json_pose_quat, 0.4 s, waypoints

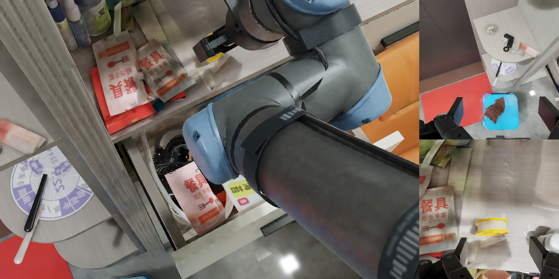R 733 -126 286, 42 20 -88, 42 -91 0, 74. L 373 370 644, 50 3 -86, 3 -100 -2, 88. Camera 304 -33 891, 40 -6 -92, -15 -99 0
{"right": {"position": [0.733, -0.126, 0.286], "rotation": [0.051, -0.948, -0.210, -0.234], "gripper": 0.074}, "left": {"position": [0.373, 0.370, 0.644], "rotation": [0.015, -0.966, -0.011, -0.260], "gripper": 0.088}}

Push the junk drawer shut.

{"right": {"position": [0.614, -0.201, 0.261], "rotation": [0.037, -0.964, -0.193, -0.181], "gripper": 0.075}}
